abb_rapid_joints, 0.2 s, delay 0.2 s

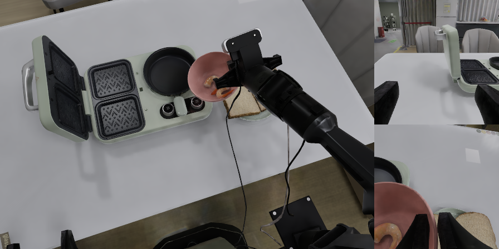R joints 17 92 -71 -29 28 29, 456 -220 203, 74 -4 -67, 6 -99 13, 8. L joints -1 -2 3 6 5 -6, 184 284 193, 100 -5 -4, -5 -100 -2, 83. Camera 139 1 760, 33 -10 -94, -28 -96 0
T_ROB_R: MoveAbsJ [16.8,92.3,-70.8,-29.1,27.8,29.0], vmax, fine, tool0;
T_ROB_R: g_MoveTo 7.8;
T_ROB_L: MoveAbsJ [-1.3,-1.5,3.2,5.9,4.6,-5.8], vmax, fine, tool0;
T_ROB_L: g_MoveTo 83.2;

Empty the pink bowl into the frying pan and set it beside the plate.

T_ROB_R: MoveAbsJ [16.4,95.5,-75.6,-27.5,28.8,23.6], vmax, fine, tool0;
T_ROB_R: g_MoveTo 0.0;
